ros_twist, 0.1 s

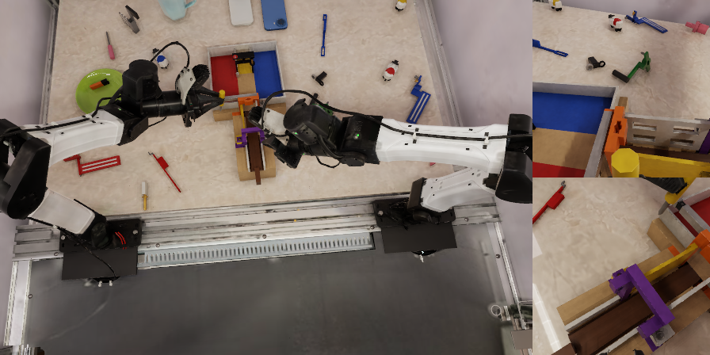R 163 -38 159, 36 63 -69, 88 -48 1, 15. L 285 75 141, 21 -92 -34, -96 -26 9, 12. Camera -143 -11 912, 28 -2 -96, -8 -100 0

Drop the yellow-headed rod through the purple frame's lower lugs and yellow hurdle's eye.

right_twist: {linear: {x: 0.000, y: 0.000, z: 0.000}, angular: {x: 0.00, y: 0.00, z: 0.00}}
right_gripper: {position: 0.014}
left_twist: {linear: {x: -0.071, y: -0.014, z: -0.001}, angular: {x: -0.17, y: 0.10, z: -0.18}}
left_gripper: {position: 0.000}
